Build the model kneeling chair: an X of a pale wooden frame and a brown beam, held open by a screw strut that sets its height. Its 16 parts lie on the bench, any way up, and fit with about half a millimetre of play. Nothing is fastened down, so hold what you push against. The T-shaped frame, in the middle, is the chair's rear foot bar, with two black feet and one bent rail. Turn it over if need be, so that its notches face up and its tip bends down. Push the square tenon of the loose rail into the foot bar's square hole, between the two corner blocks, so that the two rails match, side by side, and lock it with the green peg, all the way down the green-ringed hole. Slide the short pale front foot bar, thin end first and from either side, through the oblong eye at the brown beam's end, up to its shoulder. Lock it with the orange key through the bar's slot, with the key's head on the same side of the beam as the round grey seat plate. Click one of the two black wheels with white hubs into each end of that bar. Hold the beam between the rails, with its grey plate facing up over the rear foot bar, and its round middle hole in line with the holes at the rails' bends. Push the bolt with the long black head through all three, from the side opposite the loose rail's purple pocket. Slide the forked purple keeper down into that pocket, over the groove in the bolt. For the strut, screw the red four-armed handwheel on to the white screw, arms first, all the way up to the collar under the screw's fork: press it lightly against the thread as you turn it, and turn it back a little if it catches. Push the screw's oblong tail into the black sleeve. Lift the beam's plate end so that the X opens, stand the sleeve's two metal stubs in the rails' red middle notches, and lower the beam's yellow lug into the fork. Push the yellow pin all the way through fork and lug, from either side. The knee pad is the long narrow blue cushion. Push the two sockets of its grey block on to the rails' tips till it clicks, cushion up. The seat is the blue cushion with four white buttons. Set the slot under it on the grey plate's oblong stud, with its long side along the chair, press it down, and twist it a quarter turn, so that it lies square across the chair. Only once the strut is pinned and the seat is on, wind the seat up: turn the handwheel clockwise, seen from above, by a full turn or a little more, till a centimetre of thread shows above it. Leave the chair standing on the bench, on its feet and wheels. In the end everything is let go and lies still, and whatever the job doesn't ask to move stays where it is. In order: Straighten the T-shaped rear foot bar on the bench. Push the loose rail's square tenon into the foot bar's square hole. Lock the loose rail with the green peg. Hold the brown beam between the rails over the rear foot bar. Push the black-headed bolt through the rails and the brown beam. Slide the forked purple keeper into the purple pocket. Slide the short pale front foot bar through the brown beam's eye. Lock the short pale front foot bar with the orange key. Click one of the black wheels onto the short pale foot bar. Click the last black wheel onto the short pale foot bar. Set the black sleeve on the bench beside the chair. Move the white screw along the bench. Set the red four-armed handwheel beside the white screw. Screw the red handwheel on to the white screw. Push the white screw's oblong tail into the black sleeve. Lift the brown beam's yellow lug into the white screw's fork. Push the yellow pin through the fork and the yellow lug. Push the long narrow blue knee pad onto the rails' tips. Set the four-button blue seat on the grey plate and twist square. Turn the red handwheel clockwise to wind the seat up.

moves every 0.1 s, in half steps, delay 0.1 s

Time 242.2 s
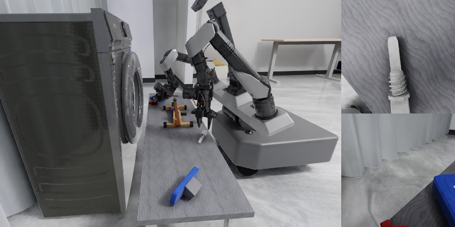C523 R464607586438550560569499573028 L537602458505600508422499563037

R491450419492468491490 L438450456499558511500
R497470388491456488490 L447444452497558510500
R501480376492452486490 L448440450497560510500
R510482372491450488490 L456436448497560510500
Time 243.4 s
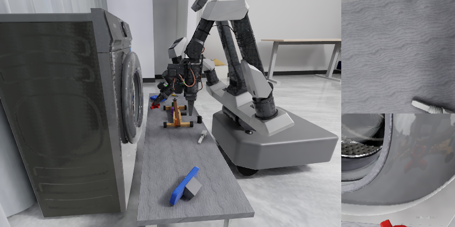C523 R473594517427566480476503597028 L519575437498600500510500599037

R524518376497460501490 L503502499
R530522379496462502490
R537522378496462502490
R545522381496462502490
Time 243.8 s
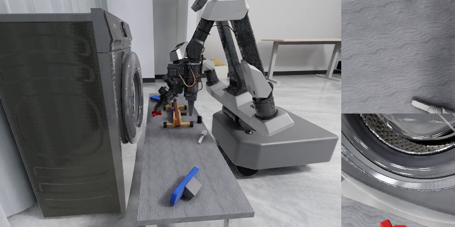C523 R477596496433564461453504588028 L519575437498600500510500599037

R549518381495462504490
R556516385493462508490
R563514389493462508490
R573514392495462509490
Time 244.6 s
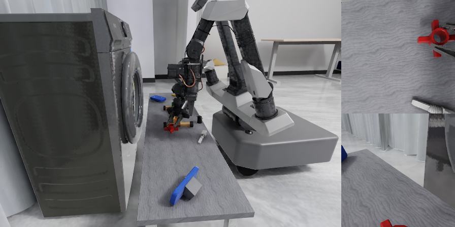C523 R500599452457552426414501550028 L520575437499600500510500600037

R532560472496490502490
R511562497
R502548504
R500520500
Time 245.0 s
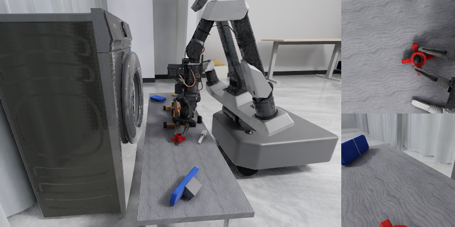C523 R507610446463550422410500543028 L520575437499600500510500600037

R497502498
hold
R497498498
R497496498
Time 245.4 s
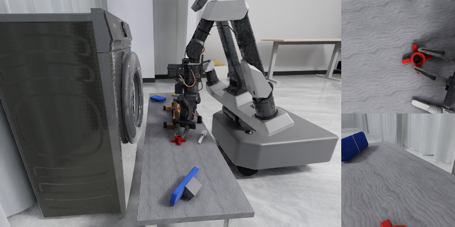C523 R507610446463550422410500543028 L520575437499600500510500600037

hold
hold
hold
R500502500500500500519
R500500500500500500519
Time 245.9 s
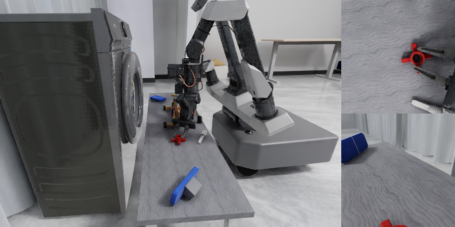C523 R506610446463549421410500543030 L520575437499600500510500600037

R500500500500500500515
hold
hold
hold
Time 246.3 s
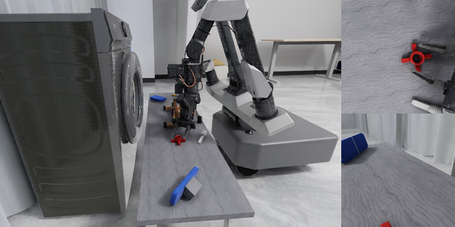C523 R506610446463549421410500543045 L520575437499600500510500600037

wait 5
R511484522 L488514509500468500509
R520468546 L474526517500438500509
R494466563506504497500 L466534524500434500500
R461468570510508494500 L460534526501434503500
R427474580515512490500 L462534527501434503500
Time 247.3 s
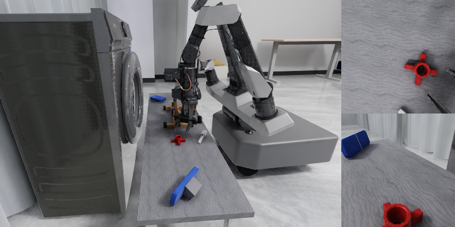C523 R507607457463553424410500544045 L515581440500600500461500592046

R407482592517516487500 L465536526500434500500
R408482597519518488500 L468538528500434500500
R418482601519516488500 L467540530499432502500
R429480605517516487500 L474548526501444503500
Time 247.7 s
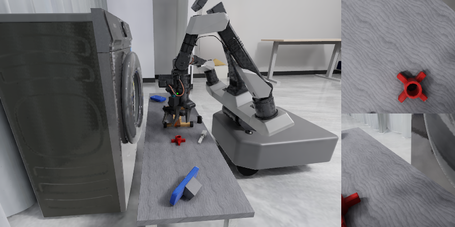C523 R490605476461566436415501553045 L510588445500600500419501559046

R432478611517518487500 L476556523501458503500
R446476616518518485500 L489536512500478500500
R452472618518518485500 L494514506
R462470621516518484500 L492498502
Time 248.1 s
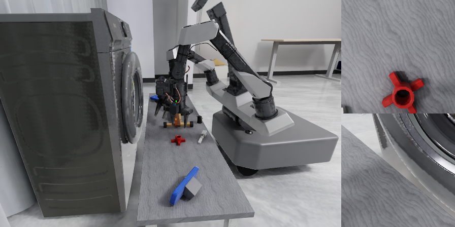C523 R480602498463578450422503562045 L508596448501600500410501543046

R468468622515520486500 L492496502
R480468624516520484500 L492496502
R489466625516520484500 L492496502
R499464624514520483500 L492496502
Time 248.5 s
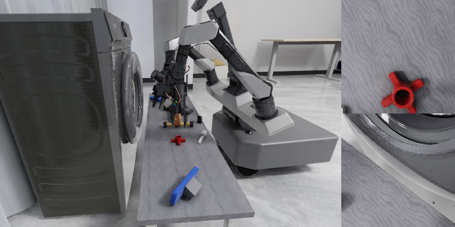C523 R476598523467587464431504572045 L507596448501600500410500543046

R506462623514520483500 L495498502
R516460622513522485500
R524460619513522485500
R535460616514522483500
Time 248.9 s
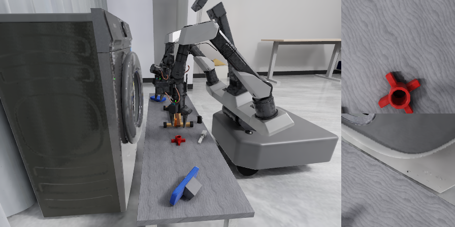C523 R479592547475594478442504581045 L507595448500600500410500543046

R542458613513524482500
R552458607513524482500
R559456607513524482500
R568456598512524484500
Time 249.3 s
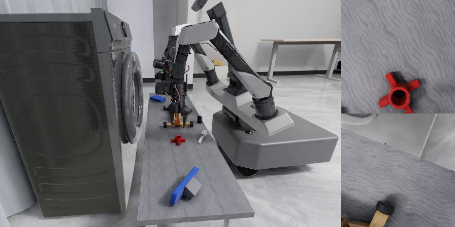C523 R490585569486599490456503590045 L507595448500600500410500543046

R573456594512526484500
R582458586510526483500
R587458582510526483500
R556472548506516490500
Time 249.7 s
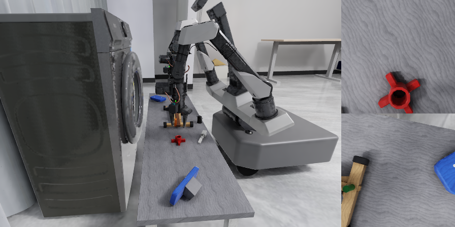C523 R506577586499600499472501596045 L507595448500600500410500543046

R519488515501506498500
hold
hold
hold
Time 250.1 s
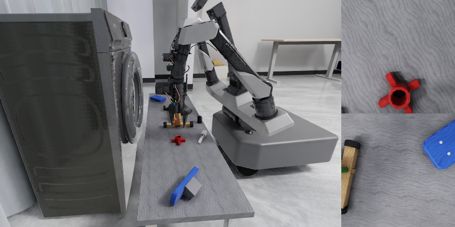C523 R509576588500600500474500597045 L507595448500600500410500543046

hold
L501526498
L502548497
L510556494
L513548493
L506538497
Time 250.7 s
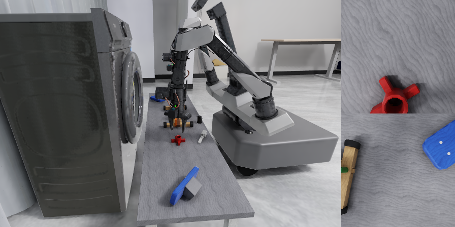C523 R509576588500600500474500597045 L506603448498600500410498543046

L505530498
L506526497
L506518497
L506518497
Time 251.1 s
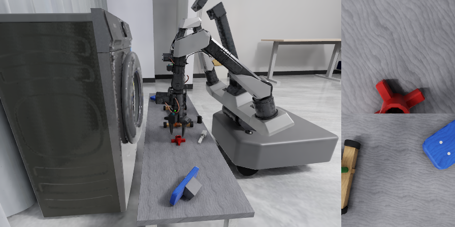C523 R509576588500600500474500597045 L506607448498600500410498543046

L505518498
L505520498
L505520498
L505514498
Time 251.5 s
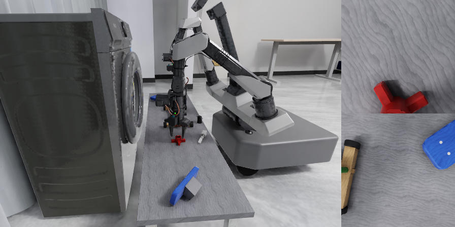C523 R509576588500600500474500597045 L506610448498600500410498543046

L505508498
L504504498
L504504498
L504504498
L505504498
L504502498
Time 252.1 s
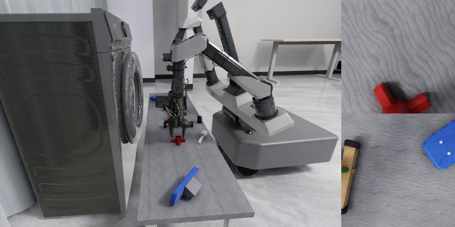C523 R509576588500600500474500597045 L506611448499600500410499543046

hold
L501500498500500500460
L502500501500500500460
L502500501500500500469
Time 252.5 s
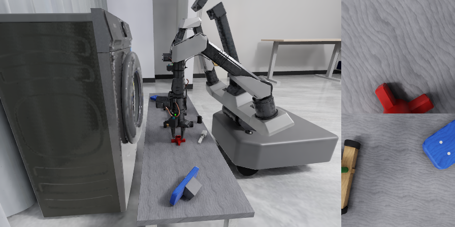C523 R509576588500600500474500597045 L506611448499600500410499543028

L500500500500500500473
L500500500500500500473
L500500500500500500473
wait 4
R477518455500484504491 L500480500
R454536410498468508491 L502460501
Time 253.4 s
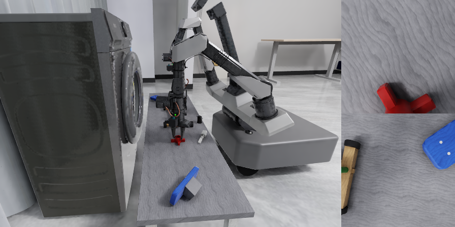C523 R507576586498600500472500596042 L507611448499600500410499543028

R459546378493460508495 L497444501
R473546372493462508500 L492440502
R492544372493464508500 L492462502
R501540368493466508500 L492482502
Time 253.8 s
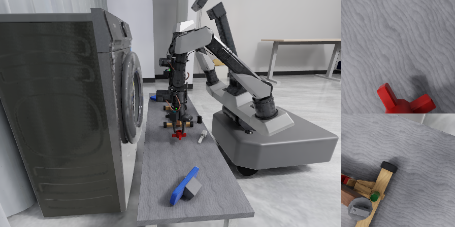C523 R500584562491599494449501586038 L507602448499600500410499543028

R517536369493468508500 L497494501
R527534368491468508500 L499496502
R541530371491470508500 L499496502
R549528374492470509500 L499496502
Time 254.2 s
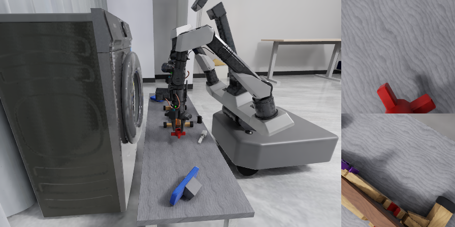C523 R503590540487598487434501575038 L507602448499600500410499543028

R558524377491470508500 L497496501
R567522382492472507500 L497496501
R577518388491474508500
R584514389489474507500
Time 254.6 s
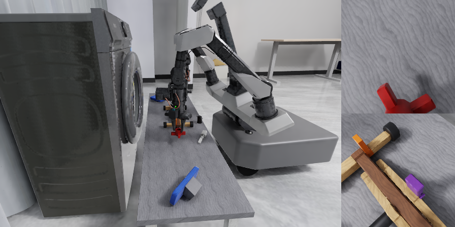C523 R515594514483596477421500561038 L507601448499600500410499543028

R595512397489476507500
R596510403489478507500
R596510400490478506500
R585508394493482505500
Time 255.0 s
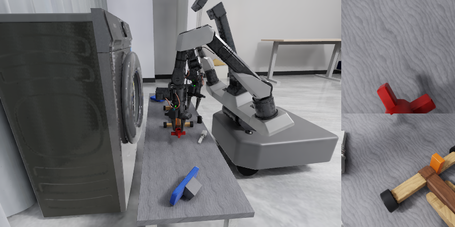C523 R530595497482593468413500550038 L507601448499600500410499543028

R560508382495488504500
R540508376499492502500
R524522389
R520536408
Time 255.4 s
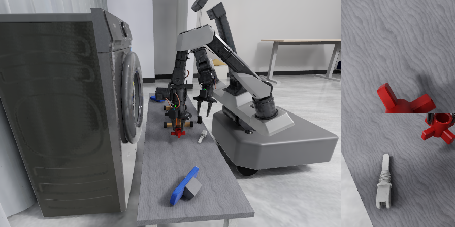C523 R540595473482591463410500544038 L506601448499600500410499543028

R517532454
R512520486
R506506501
hold
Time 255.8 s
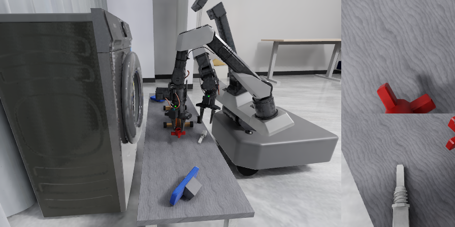C523 R542600465483592464410500543038 L506601448499600500410499543028

hold
R495522493498498499500
R493542489
R492552493499500497500
R495550497
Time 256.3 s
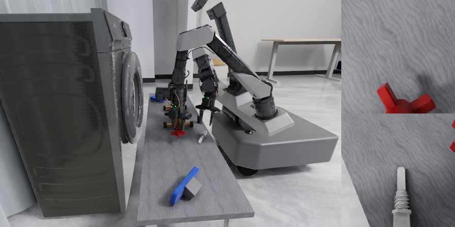C523 R541605463484591463410502543038 L506601448499600500410499543028

R495536493
R495528493499498497500
R496524495
R497518498
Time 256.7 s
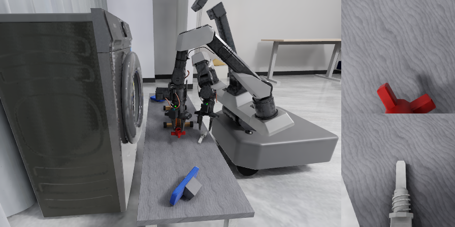C523 R540610462485591462410503543038 L506601448499600500410499543028

R499516497
R498516496
R498518496
R498518496
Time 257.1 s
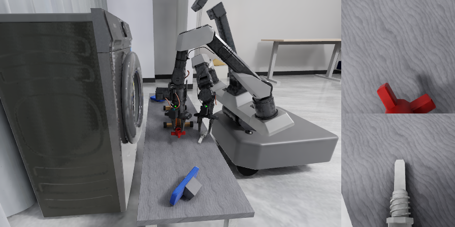C523 R540612461485591462410503543038 L506601448499600500410499543028

R500514500
R499508502
R499504502
hold
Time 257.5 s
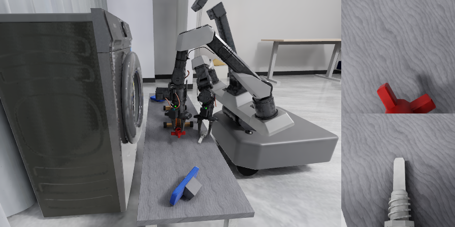C523 R540614461485591462410503543038 L506601448499600500410499543028

hold
R500502500500500500462
R500502500500500500462
R500502500500500500478
R500502500500500500482
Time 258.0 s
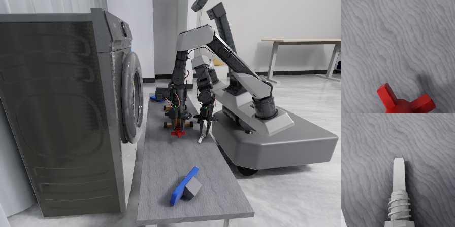C523 R540614461485591462410503543019 L506601448499600500410499543028

R500502500500500500482
R500502500500500500482
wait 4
R499472502 L484462528515474502490
R498442503498500499490 L469422558530446503490
R473416508483496493490 L461392570534442505490
R450398506468494487490 L467386566534444501490
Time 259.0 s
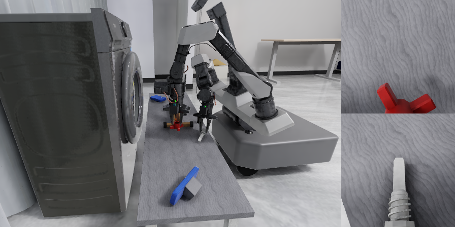C523 R540608462490591459408507539019 L503589457497599516401495511028

R429396536460494489490 L479384562535446495490
R422396557454494492490 L485382558536450493490
R434396575454492497490 L495378554535452487490
R441394579454492504490 L502378549534454485490
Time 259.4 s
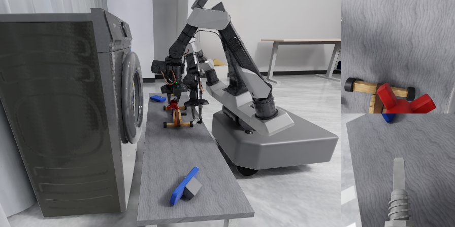C523 R528591471500575434407524527019 L501567469495592538405507471028

R438396577450488511490 L509376544536456481490
R434400573446486513490 L519376540535458479490
R419408569446488518490 L523380536532462477490
R417414566445488524490 L530382536533466475490
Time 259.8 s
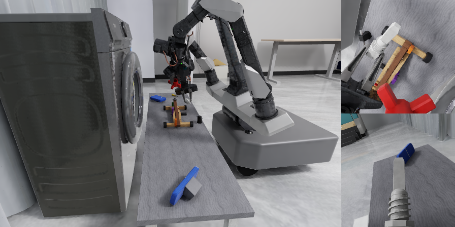C523 R517573484506545411403523505019 L504543478494582558423533446028

R426416573449488533490 L519442531520484489490
R439418583452488540490 L506500526505502503490
R465448554472494525490 L502520517
R482482520493502508490 L502514508
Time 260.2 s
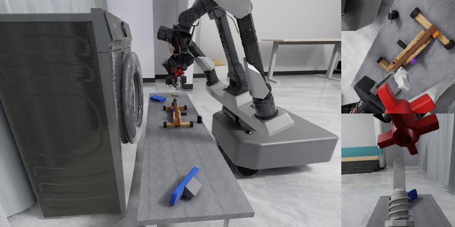C523 R505558498507517402400500493019 L507536483494577564428541445028

R500494500 L499504502
R503494499
R503494499
R503494499
R503494499
R503496499
hold
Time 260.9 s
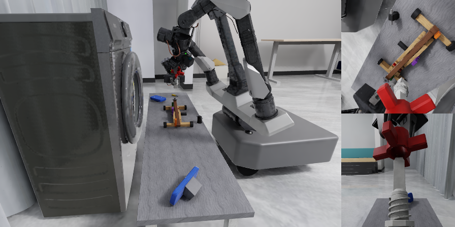C523 R505558498507517402400499492019 L507536483494576564427541445028

hold
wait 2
L500506504499502502490
L500510509
L501512510500504500490
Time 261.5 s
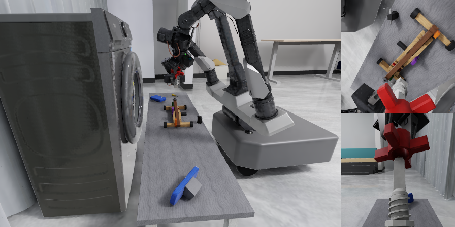C523 R505558498508517402400500492019 L507537484494577564427540445028

L501512510
L500514509497502501490
L502512508
L502506505
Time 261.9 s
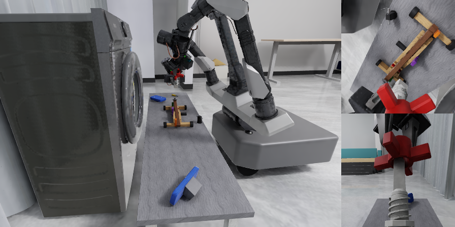C523 R505558498508517402400500492019 L506540485494577563426539446028

L501504503
hold
hold
hold
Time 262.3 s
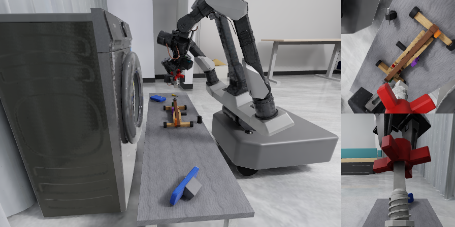C523 R505558498508517402400500492019 L507540485495577563426539446028

L501508507500504500490
L500514512
L499516513499504502490
L501510507
L501508507
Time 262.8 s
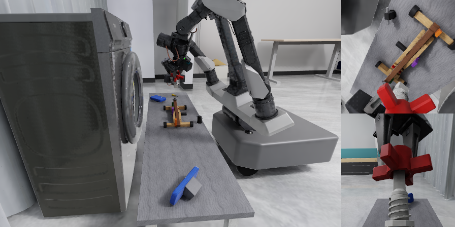C523 R505558498508517402400500492019 L506542487495577563425539447028

L500510509
L501512510499502502490
L501512510
L501508507
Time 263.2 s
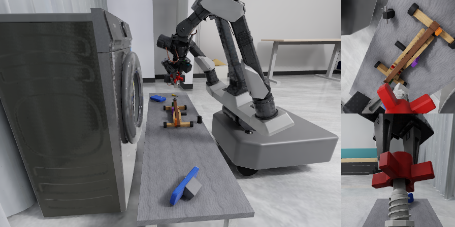C523 R505558498508517402400500492019 L506544489495578563424537448028

L501504503
hold
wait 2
L500504504499502502490
L500508509498504503490
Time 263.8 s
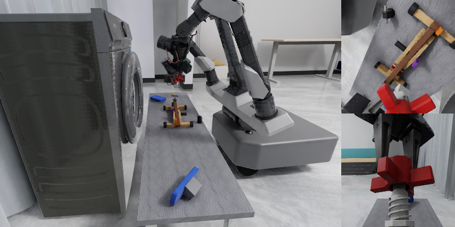C523 R505558498508517402400500492019 L506545489495578563423537448028

L500512512
L501514510
L501514510
L501514510500502500490
